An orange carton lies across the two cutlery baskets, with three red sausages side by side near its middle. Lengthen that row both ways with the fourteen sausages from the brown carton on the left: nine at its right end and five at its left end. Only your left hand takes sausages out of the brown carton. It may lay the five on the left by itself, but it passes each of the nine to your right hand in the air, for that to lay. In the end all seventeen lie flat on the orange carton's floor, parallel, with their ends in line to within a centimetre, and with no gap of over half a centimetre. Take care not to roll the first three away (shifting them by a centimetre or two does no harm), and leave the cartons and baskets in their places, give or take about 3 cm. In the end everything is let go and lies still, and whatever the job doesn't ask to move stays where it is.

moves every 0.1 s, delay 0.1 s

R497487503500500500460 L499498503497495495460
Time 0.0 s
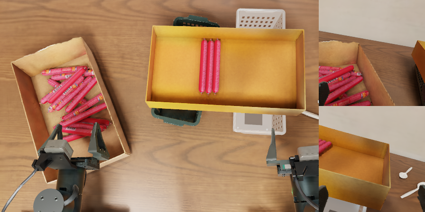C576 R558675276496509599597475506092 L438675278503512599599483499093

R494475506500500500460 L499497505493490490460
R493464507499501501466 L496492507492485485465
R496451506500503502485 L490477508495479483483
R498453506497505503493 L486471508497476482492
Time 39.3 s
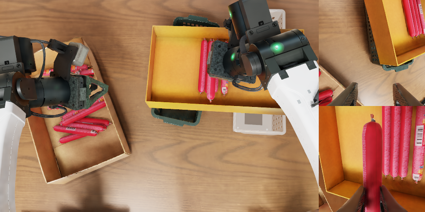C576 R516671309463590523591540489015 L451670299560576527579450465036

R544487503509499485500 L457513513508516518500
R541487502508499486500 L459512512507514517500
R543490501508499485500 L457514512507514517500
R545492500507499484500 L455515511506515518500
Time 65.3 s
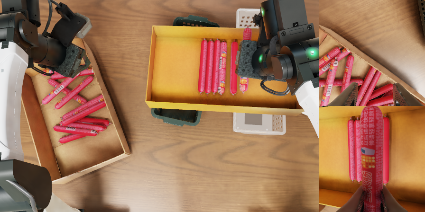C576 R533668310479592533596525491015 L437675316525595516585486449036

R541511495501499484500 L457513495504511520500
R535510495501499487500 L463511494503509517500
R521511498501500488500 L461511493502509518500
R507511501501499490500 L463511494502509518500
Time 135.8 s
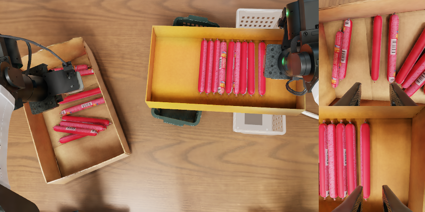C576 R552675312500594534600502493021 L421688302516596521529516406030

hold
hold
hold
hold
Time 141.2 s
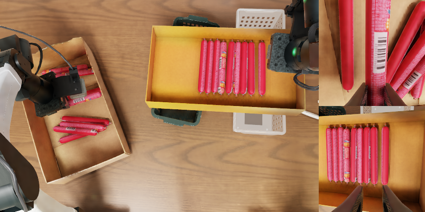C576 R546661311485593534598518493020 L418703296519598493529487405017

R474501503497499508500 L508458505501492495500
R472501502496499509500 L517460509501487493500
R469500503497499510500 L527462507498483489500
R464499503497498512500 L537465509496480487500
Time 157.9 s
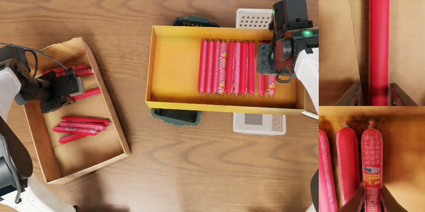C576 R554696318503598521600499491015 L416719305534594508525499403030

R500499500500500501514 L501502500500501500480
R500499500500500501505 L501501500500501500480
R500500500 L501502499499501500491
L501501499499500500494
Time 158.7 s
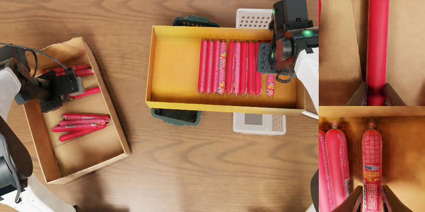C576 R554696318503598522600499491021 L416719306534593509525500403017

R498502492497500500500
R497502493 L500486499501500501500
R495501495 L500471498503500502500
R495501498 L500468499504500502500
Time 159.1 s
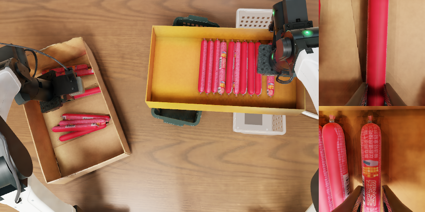C576 R554696317503598520600499491021 L417719305535593507525498403017

R494501498 L497454504507500504500
R495501499 L496442506509500504500
R494501499 L494433509510500505500
R495500499 L493442513511500505500
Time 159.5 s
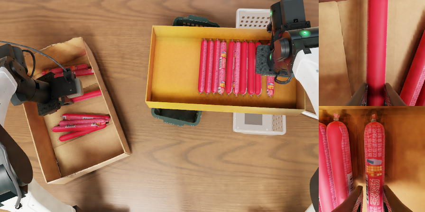C576 R553696317503598520600499491021 L418711302536593504525494403017

R495499499 L497444511508496502500
R495498500501500500500 L503444507503492498500
R495497500 L504448507503491498500
R496492500503499500500 L513447511503487495500
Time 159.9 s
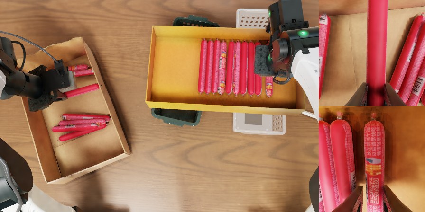C576 R552696317503598519600499491021 L418700302537593503528492404017

R497487500504499500500 L524448509500483492500
R498476500507500501500 L535449511499480489500
R498465500509500501500 L543452512499478488500
R497451498509500503500 L546454510498478487500
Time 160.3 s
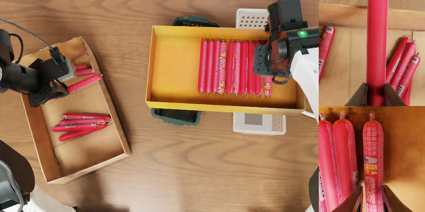C576 R552695317503598520600499491021 L424692303543590501541482411017

R497443496508499505500 L545455508496477487500
R496452500508499505500 L533460507499482490500
R488455499507499510500 L533460507499482490500
R481457495504499514500 L535459506499482489500
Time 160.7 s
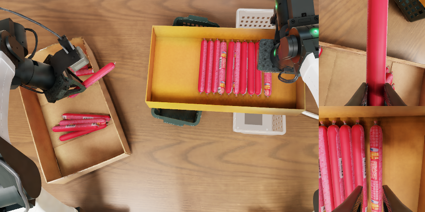C576 R550683316500597525600503491021 L436687304552585501554468422017

R481461495504499514500 L532461505500484491500
R473463496505499516500 L534461503499484490500
R465467493504499518500 L536463502497483489500
R467471493503500516500 L533467501498485490500
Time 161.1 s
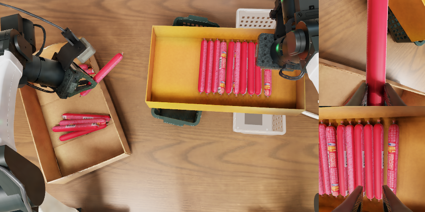C576 R545675315487596525598515492021 L445681305559581504562458434017

R461471492503500517500 L536469499496484488500
R457470491503499519500 L538470498495482487500
R462472492503499517500 L535471496495485489500
R460470492504500518500 L537470495494484488500
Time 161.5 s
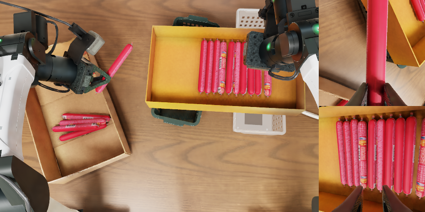C576 R534672314473593524595530491021 L454678306564576508567449447017

R457469493504500519500 L538471496494483487500
R462470492504500517500 L534473495494485488500
R461472490503500518500 L535474493492484487500
R459472490502500519500 L537474494492483487500
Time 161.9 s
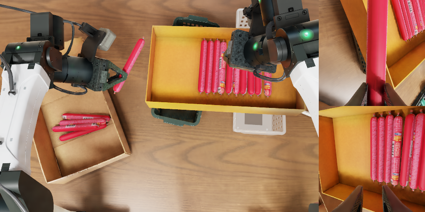C576 R522667314459587526589544492021 L465675307569571512569440461017

R464477488501500517500 L533475492493485488500
R463480485499499517500 L534474491492484488500
R465483485498500516500 L532476493492484488500
R466484485498500515500 L531477492491485488500
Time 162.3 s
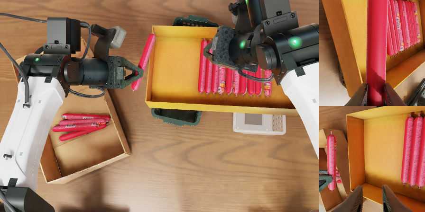C576 R511661314446579529581558493021 L475674308573566519568431475017

R477487485498500511500 L521479491493489491500
R483493489498500508500 L517479491494491492500
R485497492499500506500 L517478493498492493500
R485500493500499505500 L518478493499494494500
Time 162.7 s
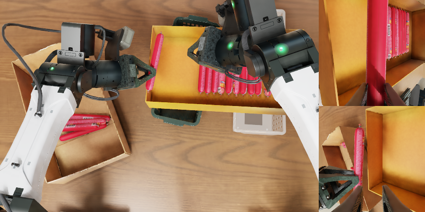C576 R503659313438573528575566492021 L482673308575562521565425489017

R486503492499499503500 L516479492499494495500
R489504493 L512480494500495496500
R490505495499499502500 L510481494501495497500
R491507496 L509481495502496498500
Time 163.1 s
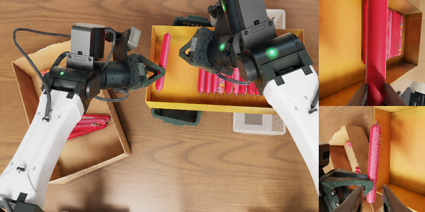C576 R499659313436571528573568493021 L487672307577560522562422496017

R491510496 L509481494503496498500
R491512496498499501500 L509480495503496498500
R494512496 L505481494503497498500
R497512496 L503481495504498499500
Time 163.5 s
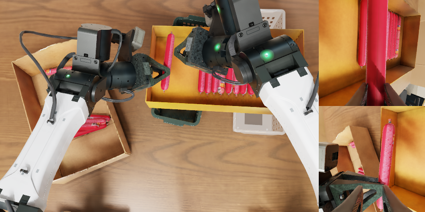C576 R496659313435570529572570494021 L489672307577559523561421499017

R498512496 L501481495505498499500
R498511496 L501481495506499499500
R498511496 L501481495506499499500
R498508497 L501481495506500499500
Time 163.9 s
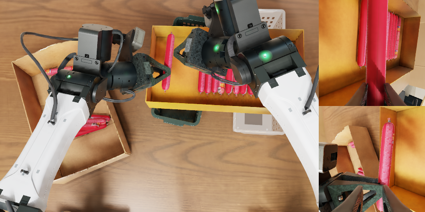C576 R496660313435570529572569493021 L490672307577559523561421501017

R498504498 L501483496505500499500
R499502499 L501489497503500500500
L500496499
hold
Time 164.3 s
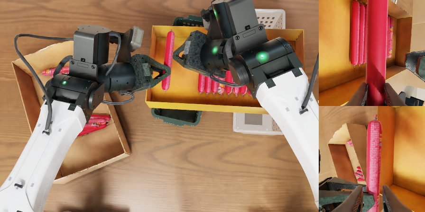C576 R496662312435571527572569493021 L490667306578557526560420497017

hold
hold
R498502502500501500514
R496505503499501500514
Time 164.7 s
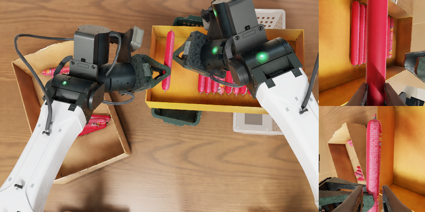C576 R495662312434570527572569493024 L490667306577558526560420497017

R493510504499501500507
R491513504
R492513504
R496509502498501499500
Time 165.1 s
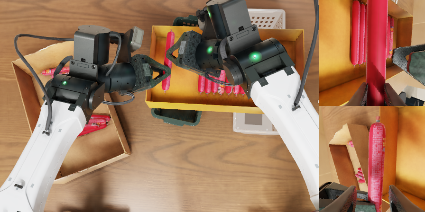C576 R493664313433570527571570493034 L490667306577558526560420498017

R498507503
R497506504
R495506504
R495506504500502499500
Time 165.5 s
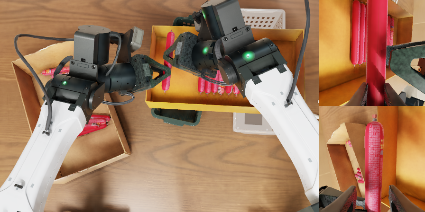C576 R491667314433570526571570492034 L490667306577558526560420498017

R495506505
R498505504500503498500
R500504504500502498500
R502502504
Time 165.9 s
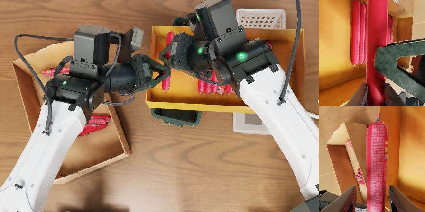C576 R489668314433570525570570491034 L490667306577558526560420498017

R502501504
R502500504
R502500504
R502499503
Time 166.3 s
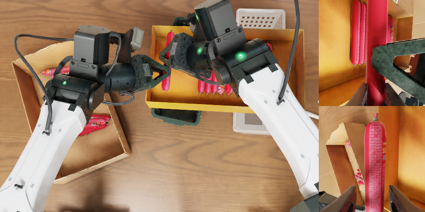C576 R489669314434570526571570490034 L490667306577558526560420498017

R501498503
R501498502
R500498501
R500497501
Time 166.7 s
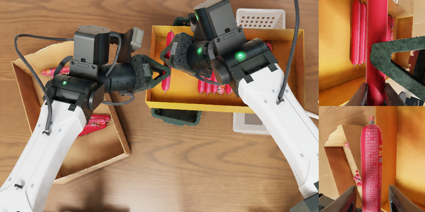C576 R489669315435571526572569490034 L490667306577558526560420498017

R500497501
R500497501
R500497501
R500497501
R500497501
R500498501
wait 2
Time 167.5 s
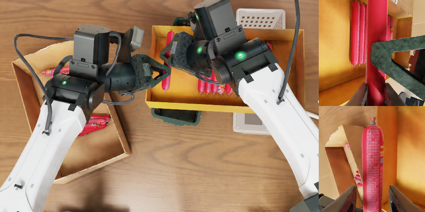C576 R489669315435571527571569490034 L490667306577558526560420497017

hold
R499500499500500500476
R499500499500500500476
R500500500500500500489
R500500500500500500495
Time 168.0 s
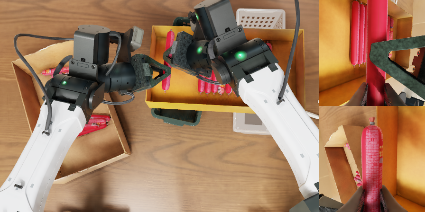C576 R489669315435571527571569490015 L490667306577558526560420497017

R500500500500500500495
R500500500500500500495
R500500500500500500505
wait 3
L501501500500500500520
L501501500500500500520
L500501500500500500512
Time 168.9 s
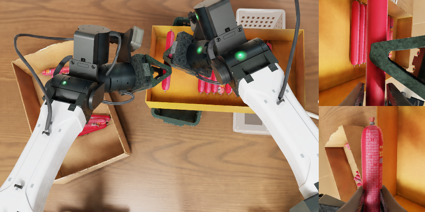C576 R489669315435571527571569490015 L490667306577558526560420497030

hold
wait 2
L488493496499497500500
L476484491498495501500
L474481490498495501500
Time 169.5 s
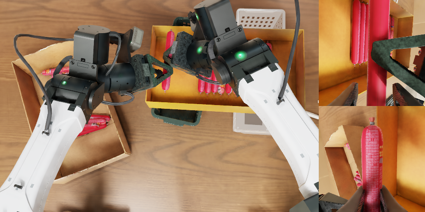C576 R489669315435571527571569490015 L489667305577559525561421500036

R512491496500500498500 L473478493501491501500
R523482492500500495500 L474483493500488502500
R524477492502500495500 L476491492497488502500
R534474499508500494500 L473502491493485503500
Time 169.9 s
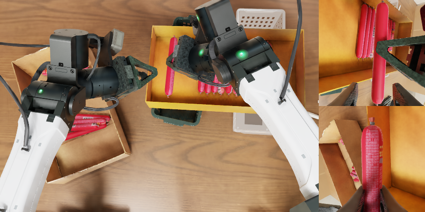C576 R492670312438575522574566486015 L481661303574560531561421506036

R542475499509500491500 L470511490490483504500
R541477499509499491500 L472515489490483504500
R542481501510498490500 L471518488490483503500
R544485500510498489500 L470521488489482503500
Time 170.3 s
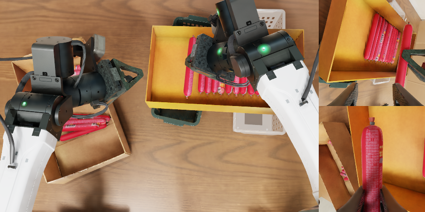C576 R503668311445580522580559485015 L473660301567564538562424519036

R541487500510498490500 L472521488489483503500
R543489499510498489500 L472521488489482504500
R546492496508498487500 L470521487489482504500
R543496494506498488500 L472520488490483504500
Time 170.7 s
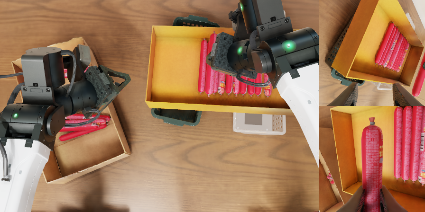C576 R515666311453584526585551488015 L466663299559568543560427534036

R545499494505498487500 L471521488489482504500
R547501493505498486500 L470523486489481503500
R544501492504498487500 L471522487489483503500
R546502491504498486500 L471522486489482503500
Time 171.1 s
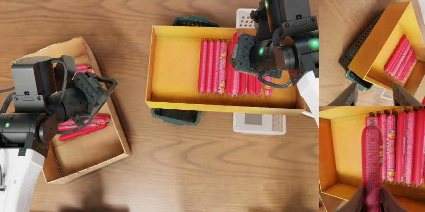C576 R528667311463589528591541489015 L458666297549574547556432548036

R547503490503498486500 L470522486489482504500
R544503490503498487500 L473521486490483504500
R545503490503498486500 L472521486490482504500
R547503489503498485500 L470523485489481504500
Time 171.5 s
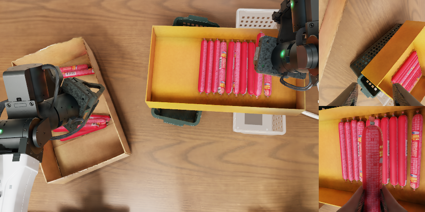C576 R540668311474592530595531490015 L450670295539578548549438561036

R543502488502498487500 L471522484489482503500
R545503488502498486500 L471522484489482503500
R547504488502498485500 L470522484489482503500
R543503488501498486500 L473521484490483503500
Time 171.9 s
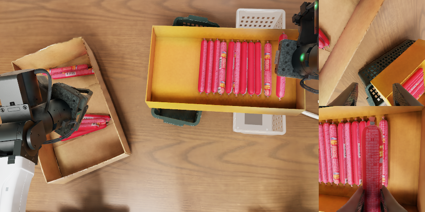C576 R553669310484594531598520490015 L443673293529583548540444572036

R533505492502498487500 L471522483489482504500
R522507495502498488500 L471523482489481504500
R516508496502499489500 L473522483489483504500
R509506496501499492500 L476521483490485503500
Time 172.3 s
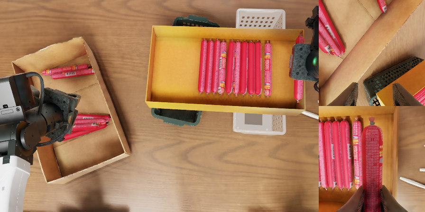C576 R562672309494595532599509491015 L435676291520587546530450582036

R503504496501499494500 L479519485491488502500
R499503497501499495500 L482519485492490502500
R498504496500499496500 L485519486492492501500
R496505496500500497500 L487520486492493501500
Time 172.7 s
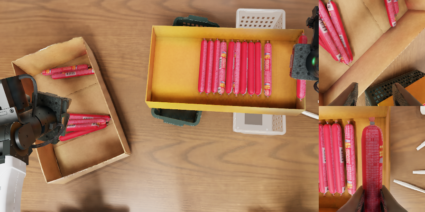C576 R563672310499594533600504491015 L430678289513588545522453586036

R497506496 L488519486492493501500
R497507496 L489520486492494501500
R497507495499501498500 L488520486492494501500
R498507495 L491519487492495500500
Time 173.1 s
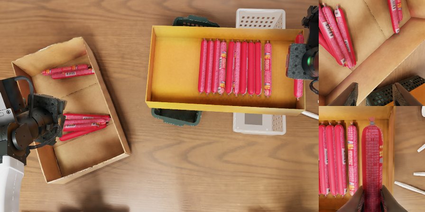C576 R562673311500594534600503492015 L427679289510589544519455587036

R499507495 L493518488493496500500
R500507494 L496517489493497500500
R500507494 L497517489493497500500
R500507494 L497517489493497500500
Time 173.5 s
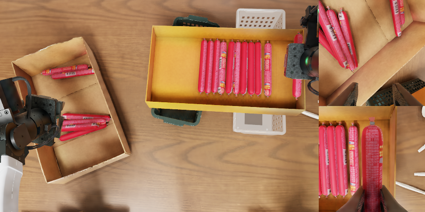C576 R561673311500594534600503492015 L425679288510590543518456588036

R500506495 L497516489494497500500
R501503496 L497513491495497500500
R501500497 L498507495497498500500
R501499498 L499503498
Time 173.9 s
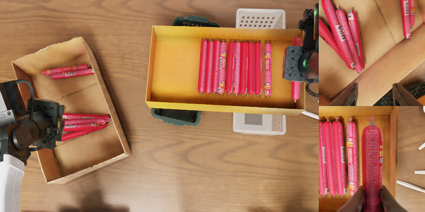C576 R561675310501595533600502491015 L425683286509591539516460590036

R500497499 L499502499
R500496500
R499495500
R500496500
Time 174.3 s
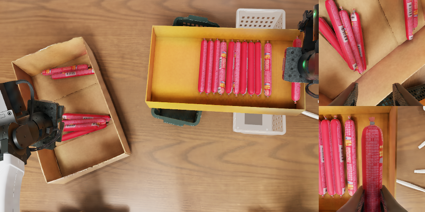C576 R561675310502595532600501491015 L424683286508592539515461591036

R500498500
hold
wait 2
R496510509499499500500 L497502514498497500500
R491521517 L492504528497493500500
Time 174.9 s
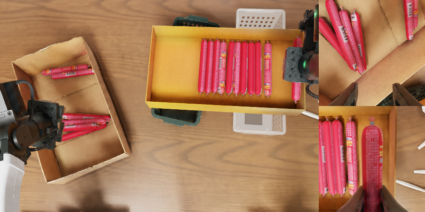C576 R561674310502594534600501491015 L424684286508592538515461591036

R490526519 L491501535498492501500
R492540515492500499500 L489492544501491503500
R496546511489500499500 L489489548501490503500
R498543509490500499500 L489491545501490503500
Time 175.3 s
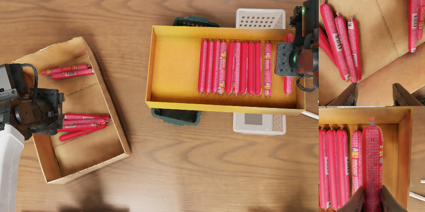C576 R558680315501594533600501493015 L422688294506595530507469595036

R499536507492500499500 L489493544501490503500
R499528505494500499500 L490493543501490503500
R499525504494501500500 L491493542500491503500
R499522502495501500500 L495493529501493502500
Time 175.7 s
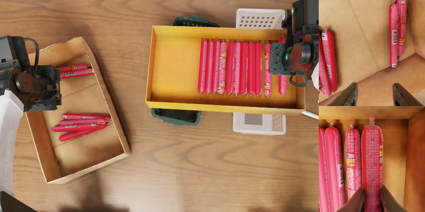C576 R558689317502596527600500493015 L418689306501596528498472596036

R499519502495500500500 L496492526502495502500
R499517501496500500500 L497490525502496502500
R499518501495500500500 L497491527502497502500
R499518501495500500500 L498493523502497502500
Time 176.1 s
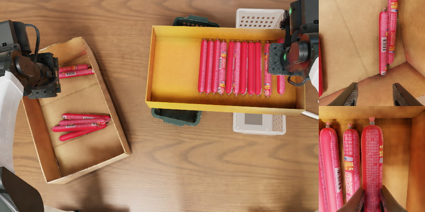C576 R558691317502596526600500492015 L416690313499597525492475596036

R499517500495500500500 L499493520502498502500
R498516501496500500500 L500492519502498502500
R498515501496500500500 L500491519503499502500
R498515501496500500500 L500492519503499502500
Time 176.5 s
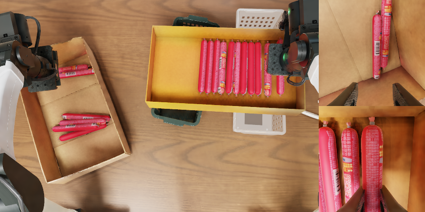C576 R558692317502597525600500492015 L415691316498597524490476596036

R499516501496500500500 L500492518502499502500
R499515501496500500500 L501492515
R499514501496500500500 L502492513503500501500
R499514500496500499500 L503491511503500501500
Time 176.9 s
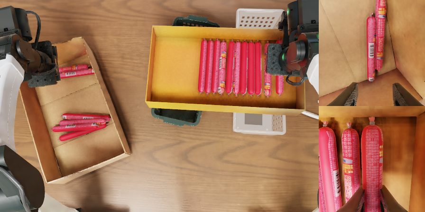C576 R558693317502597525600500492015 L414691319497597524488476596036

R499513500496500500500 L503491510503501501500
R500510501 L503491510503501501500
R501504501 L503491510503501501500
L503493508
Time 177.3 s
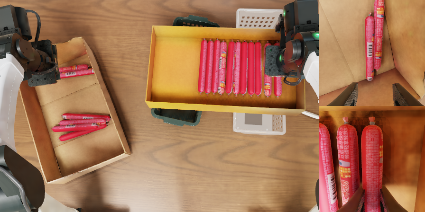C576 R558697317502598521600500493015 L414690320496597524488475596036

R500498502 L502497504
R500497502 L500499502
R500497502
R500498501
